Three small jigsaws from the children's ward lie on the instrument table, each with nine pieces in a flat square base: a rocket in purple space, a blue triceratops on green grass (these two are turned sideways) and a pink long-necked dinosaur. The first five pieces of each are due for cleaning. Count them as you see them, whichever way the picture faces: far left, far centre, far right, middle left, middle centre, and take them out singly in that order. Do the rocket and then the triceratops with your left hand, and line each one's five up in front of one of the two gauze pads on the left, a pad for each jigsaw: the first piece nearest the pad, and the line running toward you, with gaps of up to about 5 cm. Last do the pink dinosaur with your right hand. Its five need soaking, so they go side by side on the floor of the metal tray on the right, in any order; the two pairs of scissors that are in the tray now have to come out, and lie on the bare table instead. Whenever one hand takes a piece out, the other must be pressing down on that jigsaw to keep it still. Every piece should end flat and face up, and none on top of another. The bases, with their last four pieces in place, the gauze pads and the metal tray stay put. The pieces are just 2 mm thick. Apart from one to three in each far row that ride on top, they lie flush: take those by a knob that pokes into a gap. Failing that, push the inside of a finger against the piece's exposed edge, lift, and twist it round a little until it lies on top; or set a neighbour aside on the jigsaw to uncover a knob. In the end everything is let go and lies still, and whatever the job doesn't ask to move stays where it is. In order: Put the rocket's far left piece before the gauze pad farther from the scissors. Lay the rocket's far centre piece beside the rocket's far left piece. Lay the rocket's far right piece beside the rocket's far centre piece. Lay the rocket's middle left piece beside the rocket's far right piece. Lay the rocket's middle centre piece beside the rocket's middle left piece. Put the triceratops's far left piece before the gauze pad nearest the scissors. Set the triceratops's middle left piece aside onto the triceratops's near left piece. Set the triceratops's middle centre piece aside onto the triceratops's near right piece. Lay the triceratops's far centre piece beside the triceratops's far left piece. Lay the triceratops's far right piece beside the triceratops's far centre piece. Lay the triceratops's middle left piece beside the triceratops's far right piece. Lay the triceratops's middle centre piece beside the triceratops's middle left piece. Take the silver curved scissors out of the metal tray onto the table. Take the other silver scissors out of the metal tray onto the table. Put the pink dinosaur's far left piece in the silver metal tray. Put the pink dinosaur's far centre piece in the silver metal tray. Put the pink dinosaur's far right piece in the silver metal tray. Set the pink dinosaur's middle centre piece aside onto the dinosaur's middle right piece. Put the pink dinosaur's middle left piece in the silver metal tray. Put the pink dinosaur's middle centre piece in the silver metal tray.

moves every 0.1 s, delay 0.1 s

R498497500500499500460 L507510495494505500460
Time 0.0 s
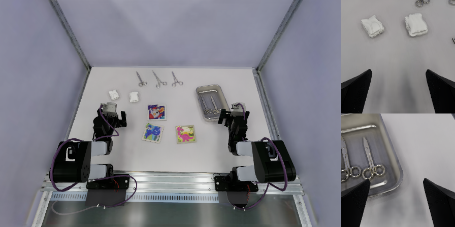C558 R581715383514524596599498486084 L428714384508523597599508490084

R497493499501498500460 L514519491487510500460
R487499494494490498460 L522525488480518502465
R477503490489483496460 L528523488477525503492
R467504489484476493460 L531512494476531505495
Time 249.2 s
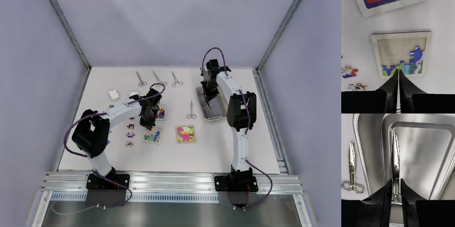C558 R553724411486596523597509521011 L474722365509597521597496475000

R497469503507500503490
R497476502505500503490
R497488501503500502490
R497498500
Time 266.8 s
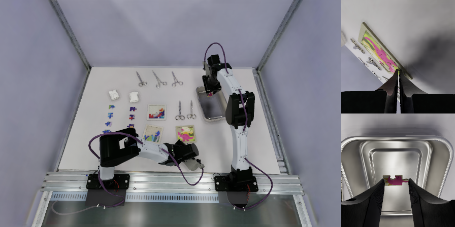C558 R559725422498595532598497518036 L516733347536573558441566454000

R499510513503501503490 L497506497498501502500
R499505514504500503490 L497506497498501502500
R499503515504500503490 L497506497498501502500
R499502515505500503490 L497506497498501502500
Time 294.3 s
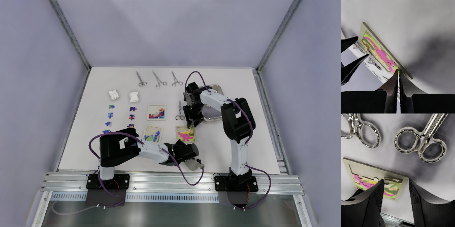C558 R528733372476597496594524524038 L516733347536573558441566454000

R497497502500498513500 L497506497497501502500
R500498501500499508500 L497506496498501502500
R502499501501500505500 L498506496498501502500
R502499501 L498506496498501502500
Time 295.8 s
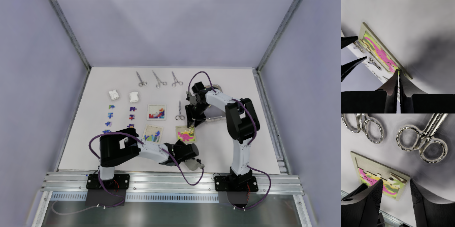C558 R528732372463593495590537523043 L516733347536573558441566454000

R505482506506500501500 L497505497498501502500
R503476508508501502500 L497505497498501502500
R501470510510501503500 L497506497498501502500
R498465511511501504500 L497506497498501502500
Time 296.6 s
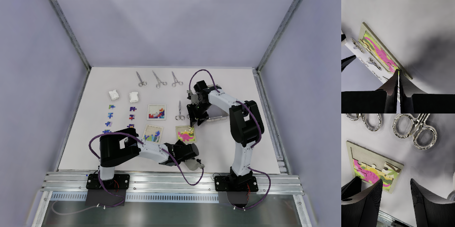C558 R532728371468595498589530534043 L516733347536573558441566454000

R499479512516449488494 L497506497498501502500
R493483514517443487494 L497505497498501502500
R490489512518441487495 L497506497498501502500
R488489511519440488500 L497505497498501502500
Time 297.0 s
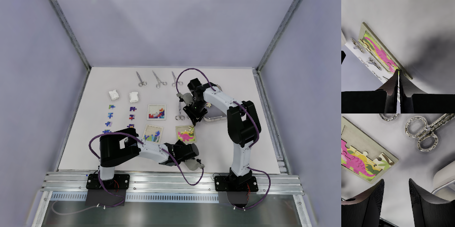C558 R533725372481598499567513573038 L516733347536573558441566454000

R487490509519446492500 L497506497498501502500
R486491507518452496500 L497506497498501502500
R490494500513463499500 L497505497498501502500
R490492500511472502500 L497506497498501502500
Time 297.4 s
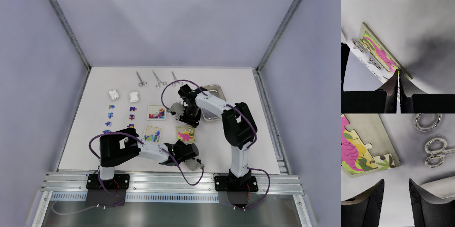C558 R532728370492600501523501597037 L516733347536573558441566454000

R490494499507485503500 L497505497498501502500
R491498497503494503500 L497506497498501502500
R490496500502498503500 L497506497498501502500
R489492503503500504500 L497505497498501502500
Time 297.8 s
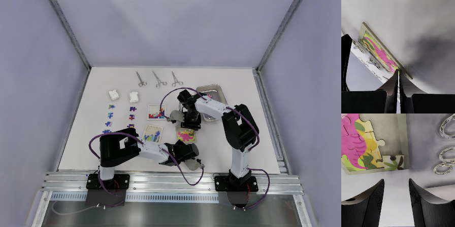C558 R533730367494600501507500600037 L516733347536573558441566454000

R488491504503500504500 L497505497498501502500
R488491504503500504500 L497506497498501502500
R488491504503500504500 L497505497498501502500
R488491504503500504500 L497506497498501502500
R489491504503500504500 L497505497498501502500
R491491505503500504500 L497505497498501502500
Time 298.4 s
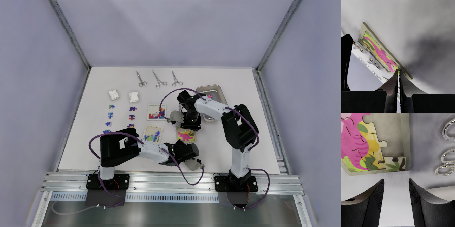C558 R532730366494600501506499600037 L516733347536573558441566454000

R493491506503501504500 L497505497498501502500
R494492505503501503500 L497505497498501502500
R495493504502501503500 L497506497498501502500
R497494502 L497505497498501502500
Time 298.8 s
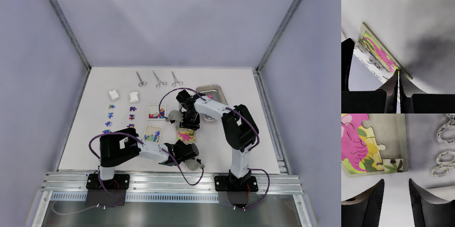C558 R531729368493600503506498600037 L516733347536573558441566454000

R498497500 L497506497498501502500
L497506497498501502500
L497506497498501502500
R501501499 L497505497498501502500
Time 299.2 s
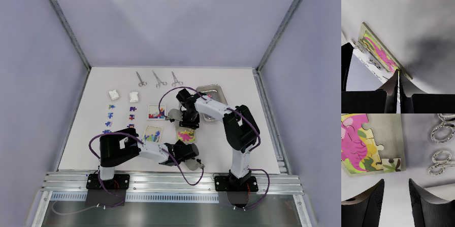C558 R530728368491599504506497600037 L516733347536573558441566454000

R501501499 L497505497498501502500
R501501499 L497505497498501502500
R501501499 L497506497498501502500
L497506497498501502500
L497505497498501502500
L497505497498501502500
L497506497498501502500
L497506497498501502500
L497505497498501502500
R500504499499500499500 L497506497498501502500
R499507499498500498500 L497506497498501502500
R500511498497500498500 L497505497498501502500
R501516497496500497500 L497506497498501502500
R502519496495500496500 L497506497498501502500
R503522496494500495500 L497505497498501502500
R502520496495500496500 L497505497498501502500
R502516497496500497500 L497506497498501502500
R501512498497500497500 L497505497498501502500
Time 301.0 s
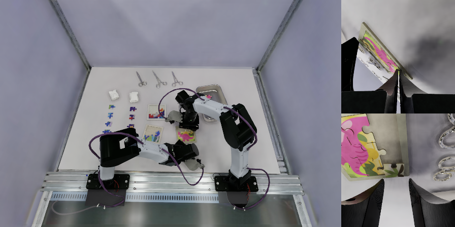C558 R531732367493600500506500600037 L516733347536573558441566454000

R501510498497500498500 L497505497498501502500
R501510498497500498500 L497505497498501502500
R501509498497500498500 L497505497498501502500
R501509499498500498500 L497506497498501502500
R501508499 L497506497498501502500
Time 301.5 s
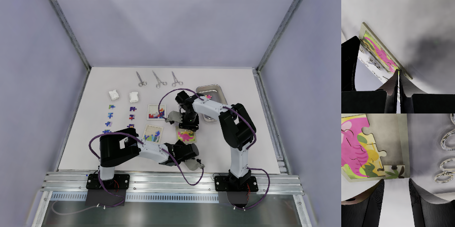C558 R531733367494600499506501600037 L516733347536573558441566454000

R501505499 L497505497498501502500
R501504499 L497506497497501502500
R501504499 L497505497498501502500
R501504499 L497506497498501502500
R501503499 L497506496498501502500
R501503499 L497506497498501502500
R501503499499500499481 L497505497498501502500
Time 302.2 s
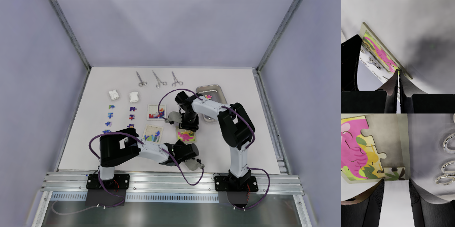C558 R531733367495600499507502600037 L516733347536573558441566454000

R501503499499500499481 L497505497497501502500
R501503498499500500485 L497506497498501502500
R501503496498499500491 L497505497498501502500
R501503496498499500492 L497505496498501502500
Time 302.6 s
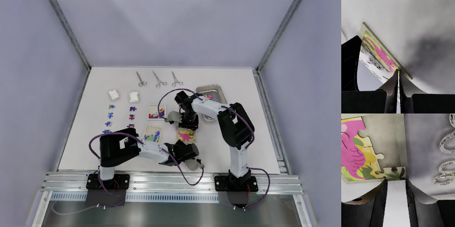C558 R531733368495600500507501600027 L516733347536573558441566454000

R501503496498500500492 L497506497498501502500
R500494498501500502490 L497506497497501502500
R499485501503500503490 L497505497498501502500
R498478502505500505490 L497505497498501502500
R496470504507500506490 L497506496498501502500
R497470504507500506490 L497505497498501502500
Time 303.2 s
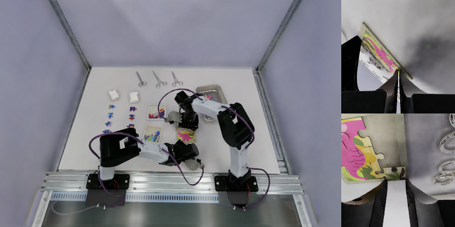C558 R530733368494600500507501600027 L516733347536573558441566454000

R497473504507500505490 L497506497497501502500
R498478503506500504490 L497505497498501502500
R499483502504500503490 L497506497498501502500
R500483501504500503490 L497505496498501502500
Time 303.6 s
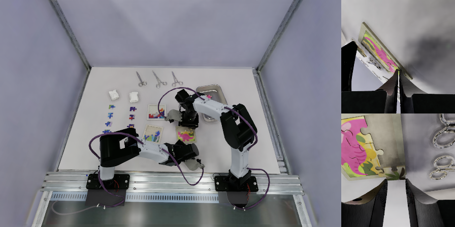C558 R530730368492600502507498600027 L516733347536573558441566454000

R500483501504500503490 L497505497498501502500
R500484501504500503490 L497505497497501502500
R500489501503500502490 L497505497498501502500
R501497500 L497506497498501502500
R502503499 L497505496498501502500
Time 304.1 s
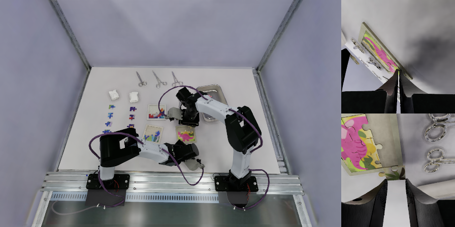C558 R529725369489599507507494600027 L516733347536573558441566454000

R502505499 L497505497498501502500
R501503500 L497506497497501502500
R501503500 L497506497497501502500
R500503500 L497505497498501502500
R501503500 L497505496498501502500
R500502501 L497506496498501502500
R500502501 L497506497498501502500
R500502501 L497505497497501502500
R500502501 L497506497497501502500
R500502501 L497505497498501502500
L498505496498501502500
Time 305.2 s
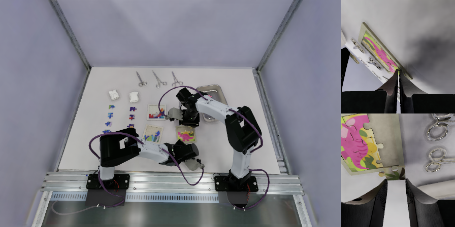C558 R530726368489599506507494600027 L516733347536573558441566454000

L497506496498501502500
L497505497498501502500
L497506497497501502500
L497506497497501502500
R500492502502504501490 L497506497498501502500
R500486504503508502490 L497505496498501502500
R503479507504520504490 L497506496497501502500
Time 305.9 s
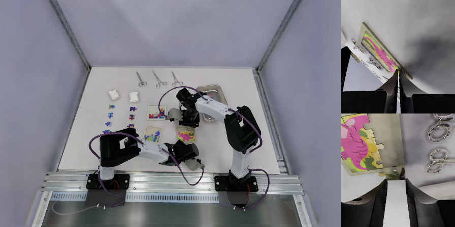C558 R530726368489599506507495600027 L516733347536573558441566454000

R506473511505530505490 L497506497498501502500
R510469517506541506490 L497505497498501502500
R515466523506550506490 L497505496498501502500
R520468528505557507490 L497505497498501502500
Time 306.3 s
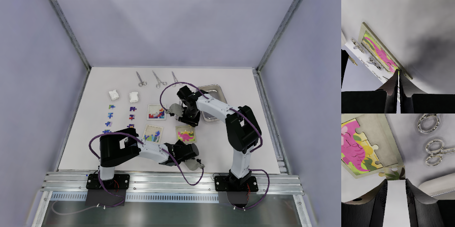C558 R531723371489599510536495593027 L516733347536573558441566454000

R521470530503561507490 L497506497498501502500
R523477530501563507490 L497506497498501502500
R524484530499563506490 L497505497498501502500
R525493528497563506490 L497506497497501502500
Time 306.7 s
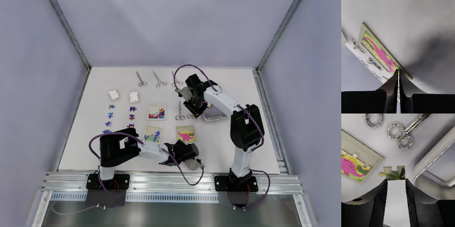C558 R536715382489598519580497559027 L516733347536573558441566454000

R526496528496562506490 L497506497497501502500
R526496529497562507490 L497505497498501502500
R526494531498562507490 L498505496498501502500
R527494531499563507490 L497505496498501502500
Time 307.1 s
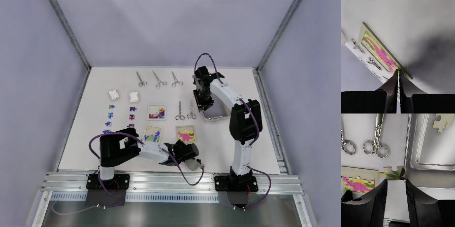C558 R544715391494598519600505506027 L516733347536573558441566454000

R527495531499563507490 L497505497498501502500
R528498530499563507490 L497506497498501502500
R529499531499563507490 L497506497498501502500
R530502530499563507490 L497505497497501502500
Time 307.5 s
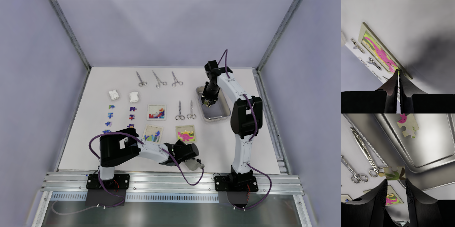C558 R550715399497598519590511457027 L516733347536573558441566454000

R531503530499563507490 L497505497498501502500
R531507528499560506490 L497505497498501502500
R531509527499557505490 L497506496498501502500
R528514522498547502490 L497505497498501502500
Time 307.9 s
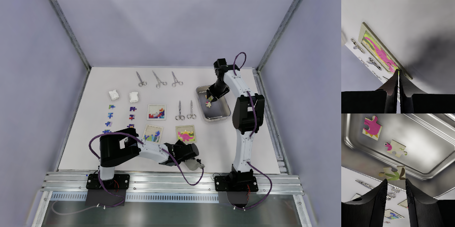C558 R559718407500599517552515416027 L516733347536573558441566454000

R526518518497539501490 L497505497498501502500
R521521511496525499490 L497505497498501502500
R517523506495515497490 L497506497498501502500
R513521502495507496490 L497506497498501502500
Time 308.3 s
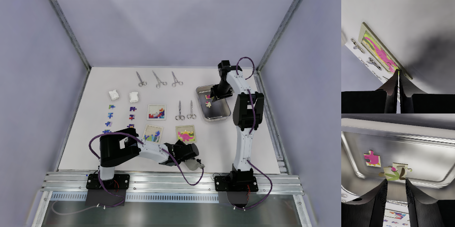C558 R565726411502599511520510403027 L516733347536573558441566454000

R511518501496503496490 L497505497498501502500
R510513501497502496490 L497505497498501502500
R510509501498502496490 L497506497498501502500
R510506501499502496490 L497505497497501502500
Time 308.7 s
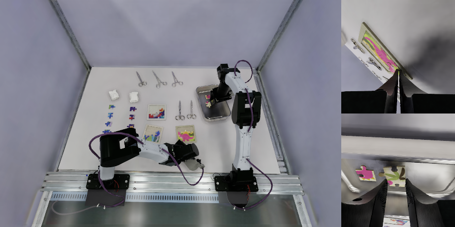C558 R565732411502600506519506402027 L516733347536573558441566454000

R510504501499502496490 L497505497498501502500
R510502502500502496490 L497505497498501502500
R510501502500502496490 L497506496498501502500
R510500502500502497490 L497505497498501502500
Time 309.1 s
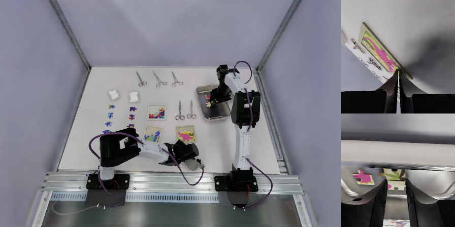C558 R565733410502600505519504402027 L516733347536573558441566454000

R509499502501502497490 L497505497498501502500
R509499503501502497490 L497505497498501502500
R510499503501502496490 L497505497498501502500
R509499502500502497490 L497506497498501502500
R507498502501501497490 L497505497498501502500
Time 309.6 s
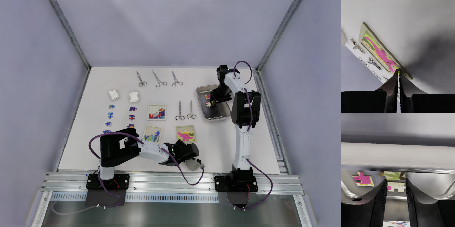C558 R566733410503600505518504402027 L516733347536573558441566454000

R504499502 L497505497498501502500
L497505497498501502500
L497505497498501502500
L497506497498501502500
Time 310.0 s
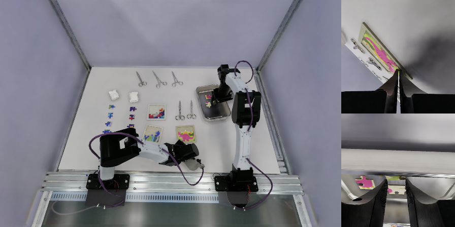C558 R568733411506600506518505402027 L516733347536573558441566454000

L497506497498501502500
L497505497498501502500
L497505497498501502500
L497505497498501502500
L497506497498501502500
L497506497498501502500
L497505497498501502500
L497505497498501502500
L497505497498501502500
L497505497498501502500
L497506497498501502500
R500499501500500500514 L497505497498501502500
R501499502501500500510 L497505497498501502500
R501492503502500500508 L497506497498501502500
